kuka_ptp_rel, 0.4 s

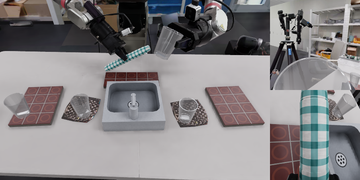R joints 13 -42 50 -123 0 17 -124, 118 -24 135, 44 69 -58, 88 -21 42, 32. L joints 9 32 -9 -111 -27 -44 37, 290 130 321, 63 -75 21, -77 -63 6, 66. Camera 811 32 600, -72 -1 -69, -2 100 0

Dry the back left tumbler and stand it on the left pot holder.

R: GRIP(0.0)
L: PTP_REL {A1 6.22, A2 5.14, A3 5.18, A4 10.46, A5 -0.33, A6 8.53, A7 1.47}
L: GRIP(24.6)
